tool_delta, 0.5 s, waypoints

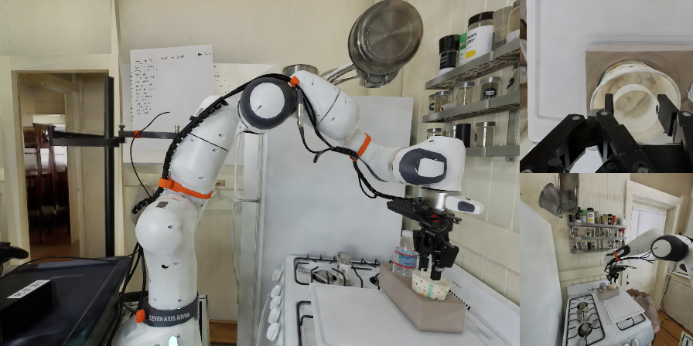R 454 294 640, -3 100 -1, 1 2 100, 44. Camera 491, 0 9 100, 100 -4 0

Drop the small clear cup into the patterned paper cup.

R498504489499497499499
